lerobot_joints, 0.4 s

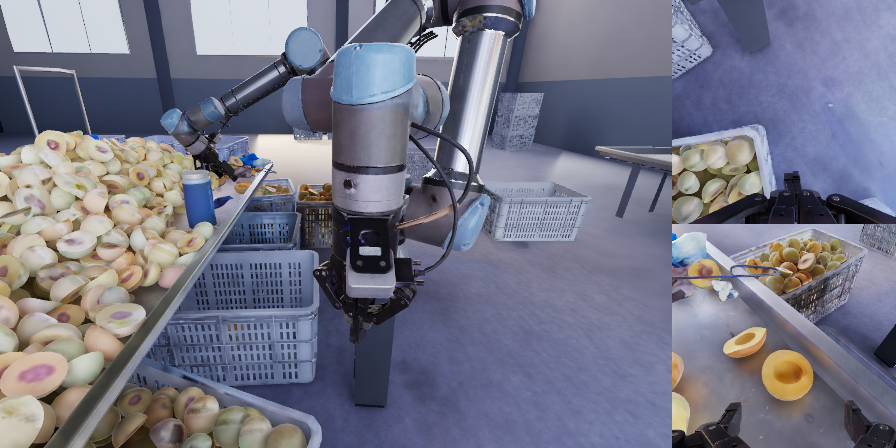R joints -266 -55 85 -93 -119 -44, 566 -260 474, -35 -51 -78, -83 56 1, 88. L joints 150 -105 135 -120 -90 -2, 50 656 520, 1 1 -100, -89 46 -1, 0. Camera 62 991 804, 5 -92 -38, -100 -6 1
{"right_j1.pos": -265.8, "right_j2.pos": -55.5, "right_j3.pos": 85.2, "right_j4.pos": -93.1, "right_j5.pos": -119.3, "right_j6.pos": -44.3, "right_grip.pos": 100, "left_j1.pos": 150.1, "left_j2.pos": -104.9, "left_j3.pos": 135.2, "left_j4.pos": -120.3, "left_j5.pos": -90.1, "left_j6.pos": -1.8, "left_grip.pos": 0}

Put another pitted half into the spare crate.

{"right_j1.pos": -265.8, "right_j2.pos": -54.8, "right_j3.pos": 84.7, "right_j4.pos": -93.2, "right_j5.pos": -119.2, "right_j6.pos": -44.0, "right_grip.pos": 100, "left_j1.pos": 150.1, "left_j2.pos": -104.9, "left_j3.pos": 135.2, "left_j4.pos": -120.3, "left_j5.pos": -90.1, "left_j6.pos": -1.8, "left_grip.pos": 0}
